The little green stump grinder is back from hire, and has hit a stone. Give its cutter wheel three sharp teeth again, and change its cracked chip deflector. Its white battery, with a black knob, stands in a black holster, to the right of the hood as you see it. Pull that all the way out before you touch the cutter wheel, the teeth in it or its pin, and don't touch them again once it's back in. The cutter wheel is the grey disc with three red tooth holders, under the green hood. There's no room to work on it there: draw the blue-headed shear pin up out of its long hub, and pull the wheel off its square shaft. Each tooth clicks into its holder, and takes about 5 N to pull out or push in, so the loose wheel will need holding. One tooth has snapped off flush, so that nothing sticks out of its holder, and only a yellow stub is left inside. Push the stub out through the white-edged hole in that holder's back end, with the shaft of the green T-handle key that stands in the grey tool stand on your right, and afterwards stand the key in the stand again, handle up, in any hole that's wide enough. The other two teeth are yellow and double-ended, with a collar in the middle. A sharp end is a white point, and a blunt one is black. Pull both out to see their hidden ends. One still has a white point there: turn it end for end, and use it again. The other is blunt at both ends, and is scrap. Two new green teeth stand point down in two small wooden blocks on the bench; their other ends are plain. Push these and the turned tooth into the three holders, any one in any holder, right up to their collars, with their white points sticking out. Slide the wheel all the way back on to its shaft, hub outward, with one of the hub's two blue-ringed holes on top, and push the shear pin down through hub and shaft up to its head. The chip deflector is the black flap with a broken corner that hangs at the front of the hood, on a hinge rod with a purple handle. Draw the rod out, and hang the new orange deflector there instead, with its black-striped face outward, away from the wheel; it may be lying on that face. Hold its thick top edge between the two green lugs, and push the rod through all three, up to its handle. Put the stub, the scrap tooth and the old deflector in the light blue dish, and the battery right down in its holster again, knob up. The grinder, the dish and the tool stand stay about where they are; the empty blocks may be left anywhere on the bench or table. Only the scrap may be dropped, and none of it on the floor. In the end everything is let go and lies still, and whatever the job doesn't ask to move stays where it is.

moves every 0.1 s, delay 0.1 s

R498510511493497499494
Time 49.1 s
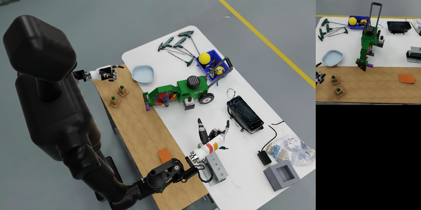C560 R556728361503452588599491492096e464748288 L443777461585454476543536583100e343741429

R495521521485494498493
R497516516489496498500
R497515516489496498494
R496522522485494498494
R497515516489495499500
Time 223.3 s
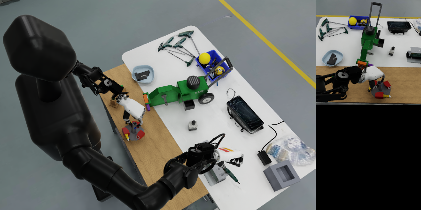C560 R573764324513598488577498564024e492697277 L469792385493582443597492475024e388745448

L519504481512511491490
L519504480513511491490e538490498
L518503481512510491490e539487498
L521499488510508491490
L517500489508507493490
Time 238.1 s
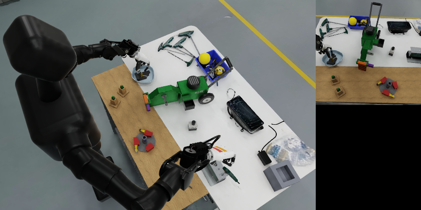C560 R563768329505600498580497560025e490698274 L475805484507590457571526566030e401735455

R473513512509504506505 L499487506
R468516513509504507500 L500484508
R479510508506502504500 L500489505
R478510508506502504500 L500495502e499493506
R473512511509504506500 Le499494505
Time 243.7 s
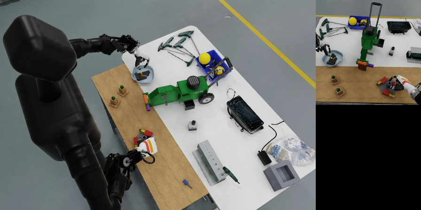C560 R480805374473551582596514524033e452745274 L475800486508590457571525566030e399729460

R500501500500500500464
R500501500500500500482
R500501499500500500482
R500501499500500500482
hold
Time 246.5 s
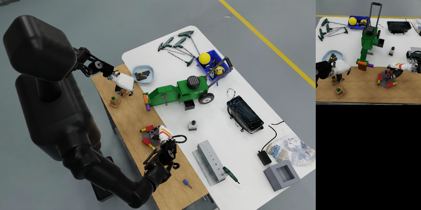C560 R490805381422549538550513586024e481736290 L453795433493596473600506496030e370729463

R506500507500490499490 L501500464502518496500
R504500503499497499490 L504500467503518496500
L507500468503518495500
L509501469503518495500e527495506
L511503471503518496500e533493506
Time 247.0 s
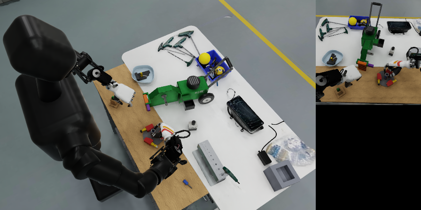C560 R492805382418549530540513591024e484735298 L453797417491598481594502465030e376730463

L519499477505518494500
L520501476504518494500
L519503474503518495500
L522505476504518496500e542493496
L525506476504518496500e547489495
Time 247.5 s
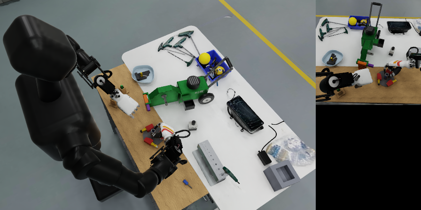C560 R492805382418549529540513591024e484735298 L459800404492599490577499437030e390729463

L531501482504516494500
L526502483503514495500
L519504485502511497500
L512501491501506498500e523489495
L510501493501506498500e521487496
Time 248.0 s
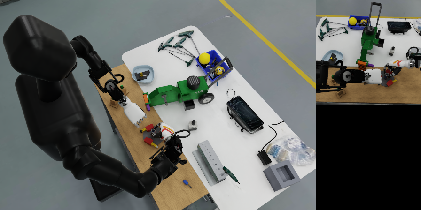C560 R492805382418549529540513591024e484735298 L469803396496600496560499420030e407726459

L514499494502506497500
L512500493501506498500
L507502493501505499500
L506502496501504499500e518488494
L505501495501504499500e519485494
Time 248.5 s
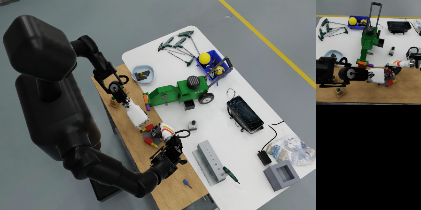C560 R492805382418549529540513591024e484735298 L472804393498600498553500415030e414722457

L512496496501504497500
L508499494501504498500
L504502496501503499500e514491493
L503501497e511490495
L507496498
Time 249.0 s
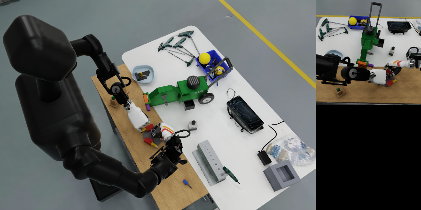C560 R492805382418549529540513591024e484735298 L474805392499600499548500412030e421718454

L502498498
hold
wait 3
L506507496
L510513494500502500500
L508512493
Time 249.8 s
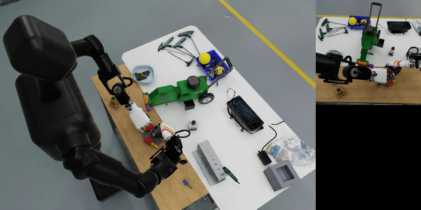C560 R492805382418549529540513591024e484735298 L477807390500600500547500412030e423718452

L503512495e512498487
L500512497e511497489
L505506497
L502505499
L498506500
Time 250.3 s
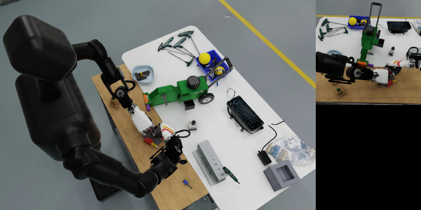C560 R492805382418549529540513591024e484735298 L479811389500600499546499411030e426718448

L498506500e505498495
L498507499e506498494
L503504498
L501506499
L499506500
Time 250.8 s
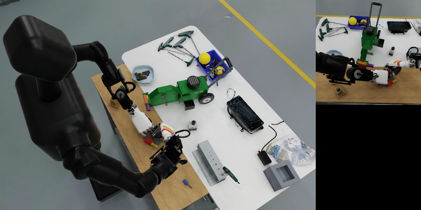C560 R492805382418549529540513591024e484735298 L479814389500600499547499411030e428719446

L498503500
L498501500
L498501500500501500471
L499501500500501500471
L499501500500500501495
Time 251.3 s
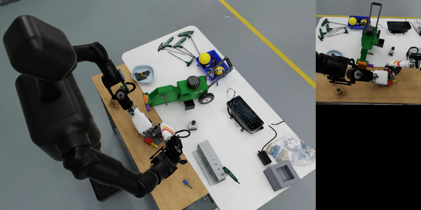C560 R492805382418549529540513591024e484735298 L479815389500600499546499411010e428720445

L499501500500500501495
L499501500500500500495
hold
hold
hold
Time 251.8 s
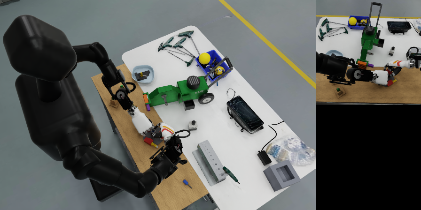C560 R492805382418549529540513591024e484735298 L479815389500600499546499411010e428720445

hold
L493500497
L487500494
L482501491
L483500491
L483500491
L484500492
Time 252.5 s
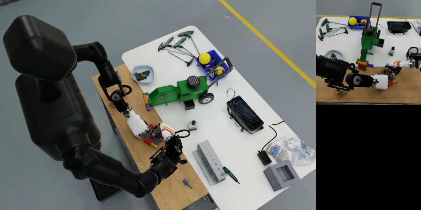C560 R491805382418549529540513591024e484735298 L472815386500600499546499411010e427720446

L487496493e504494500
L489491495e505490501
L497482499497501500495
L500478505495501501495
L503475516490500503495
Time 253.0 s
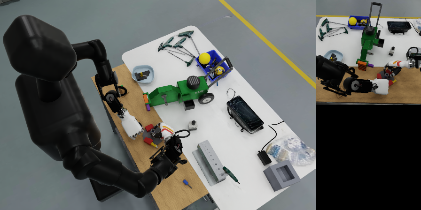C560 R491805382418549529540513591024e484735298 L466810384498600496545497411010e426716450

L501473522486500505495
L502473529485499505495
L503473529484499504495
L503474529484499505495
L502475529485499505495
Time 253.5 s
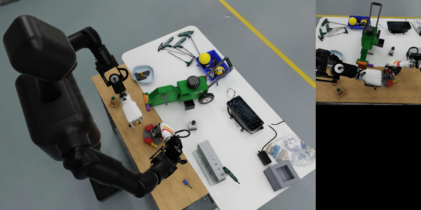C560 R491805382418549529540513591024e484735298 L464798392488594469544477413010e419709459

L502486519492499502495
L502496510e491503505
Le495504502
hold
hold
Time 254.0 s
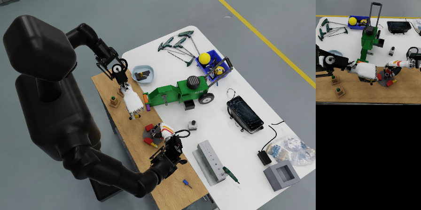C560 R491805382418549529540513591024e484735298 L465792398486590460546470416010e414708463

hold
hold
hold
L496496513502495501495
L491493527505489502495
L490494531506489502495
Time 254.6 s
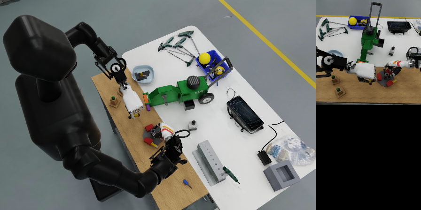C560 R491805382418549529540513591024e484735298 L464792400486591461550472418010e412707465

L493494532505489502496e474489515
L495496536506488503496e472491513
L494498534505488503496
L496499534505489503496
L499500536505488503496
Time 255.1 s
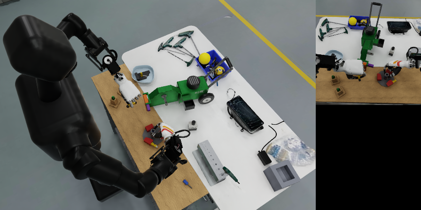C560 R491805382418549529540513591024e484735298 L460789416489594467566482427010e401701471

L501500536505488502496
L502501535505489502496
L504503537505489502496
L505504538506489502496
L506505538506489503496
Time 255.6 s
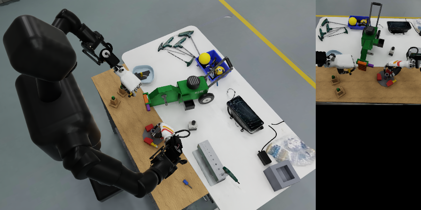C560 R492805382418549529540513591024e484735298 L462790436492596474581492442010e395697473

L508505537505490503496
L509506536505490502496
L510506534504491502496
L512507533504491502496
L512509533504491502496e503510498
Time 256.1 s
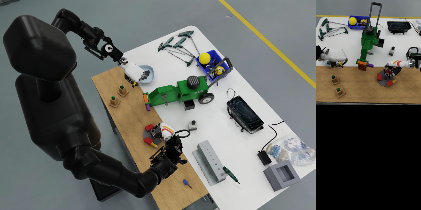C560 R492805382418549529540513591024e484735298 L465793452491598480590499456010e395697473

L513510531504492502496e505512498
L510513531504492503496
L513512529503492502496
Re504496501 L515511529503493501496
Re504496501 L514512530504493502496
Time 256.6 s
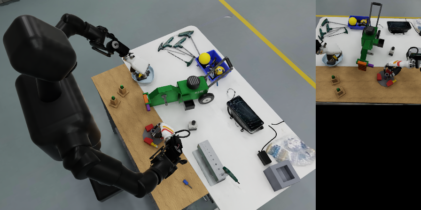C560 R492805382418549530540513591024e485735298 L473798471491599486596505471010e400703471

L515511529504493502496
L514516524503494502496
L512521520502494501496
L507525509501497501496
L502526499
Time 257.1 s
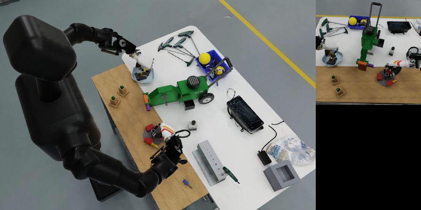C560 R492805382418549529540513591024e485734298 L478804484490599490598508482010e407710467

L500517495
L500507496
L500502498499500500530
L500501498499500500530
L500501498500500500519
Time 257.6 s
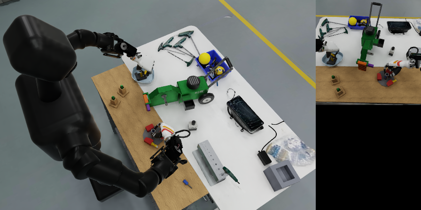C560 R492805382418549529540513591024e485734298 L479809483490599490598508482019e410715464

L500501499500500500505
hold
hold
hold
R499499501501507500490 L501490500
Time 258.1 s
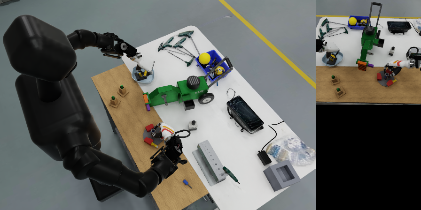C560 R492805382418549529540513591024e485734297 L479810483490599490598508482028e410715464

R499498501501515500490 L502480501
R500498500500518501490 L504473506
R500497500500518501490 L504472508
R500498500501518500490 L502483506
R500498499501518500490 L501493505
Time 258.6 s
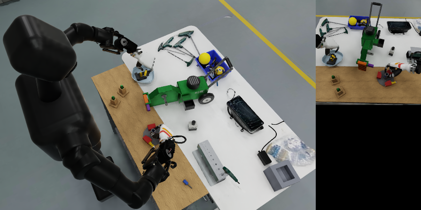C560 R492805383428549549562514577024e479737288 L480801483490599489598508481028e408709467

R499498500501518501490 L499499502
R500498500501518501490
R500498500501518500490 L500499502
R500498501501518500490 L500499502
R499498501501518501490
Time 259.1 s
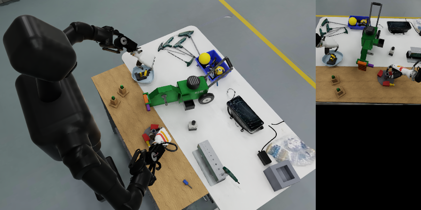C560 R492805383448549570584513553024e470741282 L480800483490599489598508481028e408708467

R500498501501518501490
R500498501501518500490
R500499501501518500490
R499500502501518501490
R499501502501518501490
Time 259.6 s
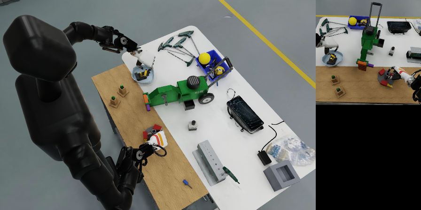C560 R493805382474550583596513523024e462746282 L480800484490599490598508482028e408708467

R497501502501510501490
R497501501501503501490
R498501500500500501522
R498501500500500501522
R498501500500500501517e495502500
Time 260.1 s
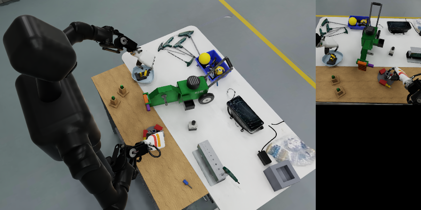C560 R493805383484549586599513512028e457749285 L480800484490599490598508482028e408708467

R501499500500501500505
R502498500
R501498501
R501498501
R503493496
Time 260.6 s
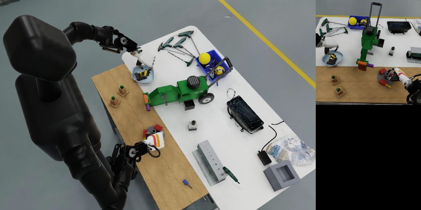C560 R492806383484549586598514511033e456750284 L480800484490599490598508482028e408708467

R503488492
R503488490
R501494494
R501495495e490501495
R501495495e488502495
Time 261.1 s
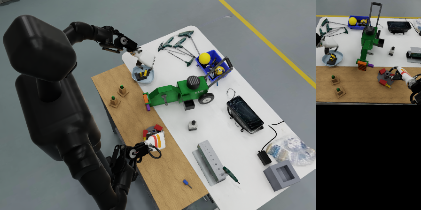C560 R493801380484549586599513511033e457748281 L480800484490599490598508482028e408708467

R500495495
R500495496
R501496495
R501496496e491501497
R501496495e489502497
